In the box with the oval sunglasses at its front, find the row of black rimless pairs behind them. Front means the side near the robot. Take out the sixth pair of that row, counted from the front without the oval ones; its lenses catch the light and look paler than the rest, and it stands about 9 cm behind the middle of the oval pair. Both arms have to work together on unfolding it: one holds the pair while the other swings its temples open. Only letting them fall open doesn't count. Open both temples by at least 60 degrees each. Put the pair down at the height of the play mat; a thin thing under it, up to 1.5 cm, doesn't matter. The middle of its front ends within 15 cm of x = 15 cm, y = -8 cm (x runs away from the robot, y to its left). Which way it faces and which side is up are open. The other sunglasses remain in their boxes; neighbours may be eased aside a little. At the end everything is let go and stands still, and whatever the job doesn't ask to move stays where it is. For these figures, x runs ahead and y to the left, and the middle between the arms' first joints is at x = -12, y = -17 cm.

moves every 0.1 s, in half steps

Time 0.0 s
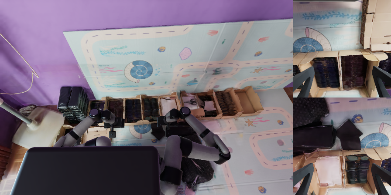C559 R529770353498600502400498500089e590715292 L440770351500600501400500498089e381713290

R494514522502516502494
R490526545506530504494
R487536557506538506488e483530513
R486538553504538506492e485520515
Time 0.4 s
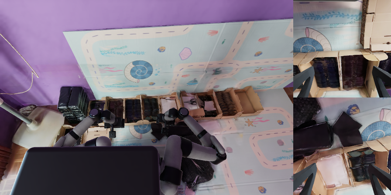C559 R527775359496600504402495517080e588720293 L440770351500600501400500498089e381713290

R487528559507536507488
R489522567509538507493
R483530561507538507489e478526518
R481534557506536506493e478518522
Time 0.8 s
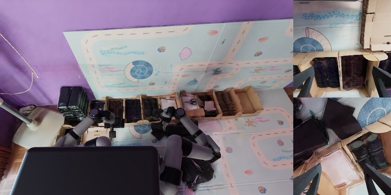C559 R524783371494599508411491545062e583727296 L440770351500600501400500498089e381713290

R485528559507536507489
R488520569509538507493
R483526563507536507488
R481532559507536507492e466528523
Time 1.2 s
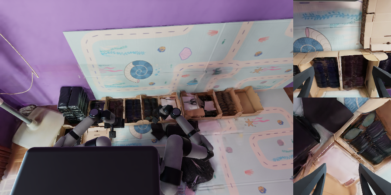C559 R522789383493599515427485566047e577734299 L440770351500600501400500498089e381713290

R481530557507538509489e466522525
R487526561507538507493
R487522567509538507489
R481526563507536507493
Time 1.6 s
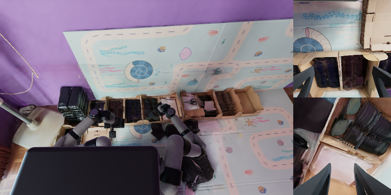C559 R520796394494598520448480583033e568740304 L440770351500600501400500498089e381713290

R479530559507536507489
R481530561507536507492
R481530563507536507488e441518533
R481532563507536507493e435514537
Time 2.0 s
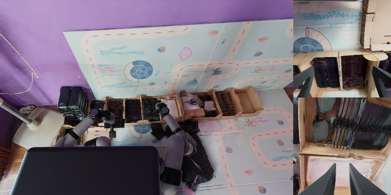C559 R517805404496597524473476593018e556746309 L440770351500600501400500498089e381713290

R483540563507532507491
R483548561507530507495
R490558547506518502500
R493560534504506500500
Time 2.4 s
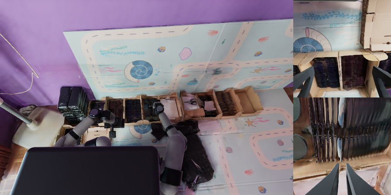C559 R515817413498596527489473596011e544747315 L440770351500600501400500498089e381713290

R498544522
R501528518
R501506516
R501494512
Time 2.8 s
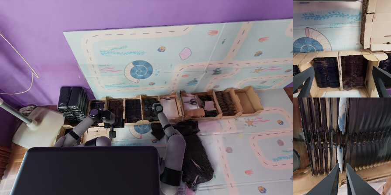C559 R514823415498596527490473596011e539746318 L440770351500600501400500498089e381713290

R503492510
R505494508
R503492510
R505492508
R504494506
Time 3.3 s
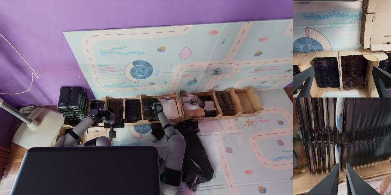C559 R515823416498596528489472595011e539746319 L440770351500600501400500498089e381713290

R502498504
hold
hold
hold
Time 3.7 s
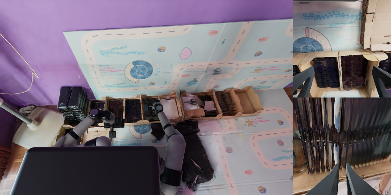C559 R515822416498596528489472595011e539746319 L440770351500600501400500498089e381713290

hold
R500510494488502499500
R503518492478504500500
R498514496482502501500
R494506504494500500500
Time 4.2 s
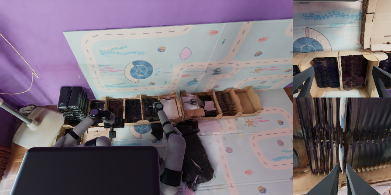C559 R516825415499598519491481598011e536743323 L440770351500600501400500498089e381713290

R494504500
R498504498
hold
R502504498
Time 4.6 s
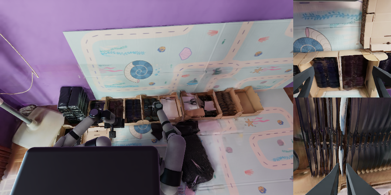C559 R515826415499598518491482598011e535742324 L440770351500600501400500498089e381713290

hold
hold
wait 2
R498504500
R498510500
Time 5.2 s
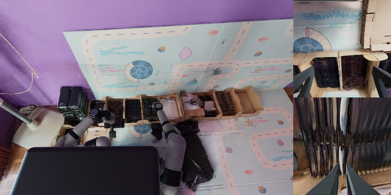C559 R515826415499598519491481598011e534742324 L440770351500600501400500498089e381713290

R498510500
R498512498
R500512498
R500514496
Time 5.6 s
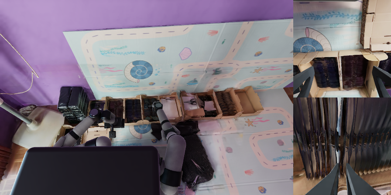C559 R515827417499598520491480598011e533740326 L440770351500600501400500498089e381713290

R501518492
R501522490
R501522486496500500489
R501520482494500500489
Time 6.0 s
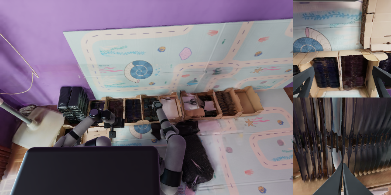C559 R515827418499598521490479597001e531739327 L440770351500600501400500498089e381713290

R501518482
R503518482
R503516484
R503516484
